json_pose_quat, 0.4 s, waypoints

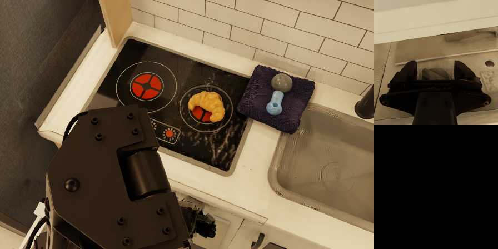R 164 -94 -66, 46 6 -89, 7 99 10, 56. Camera 19 -153 565, 41 18 -89, 40 -92 0
{"arm": {"position": [0.164, -0.094, -0.066], "rotation": [0.233, 0.044, 0.971, 0.039], "gripper": 0.056}}

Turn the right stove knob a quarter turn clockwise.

{"arm": {"position": [0.155, -0.098, -0.064], "rotation": [0.204, 0.012, 0.979, -0.012]}}
